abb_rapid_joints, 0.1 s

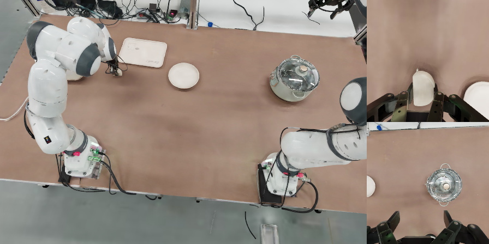R joints -5 -11 3 -95 2 89 0, 508 -526 528, 5 0 -100, 0 -100 0, 85. L joints -54 31 41 -129 -41 148 -76, 516 455 27, -1 0 -100, 99 11 -1, 36. Camera -263 -20 1119, 39 2 -92, 9 -100 2
T_ROB_R: MoveAbsJ [-5.1,-10.9,3.1,-95.1,2.2,88.5,0.3], vmax, fine, tool0;
T_ROB_R: g_MoveTo 84.8;
T_ROB_L: MoveAbsJ [-53.9,31.3,41.4,-129.5,-41.0,148.1,-75.6], vmax, fine, tool0;
T_ROB_L: g_MoveTo 35.8;

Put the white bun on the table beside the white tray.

T_ROB_L: MoveAbsJ [-52.5,32.9,40.9,-127.2,-42.4,147.7,-74.4], vmax, fine, tool0;
T_ROB_L: g_MoveTo 35.5;
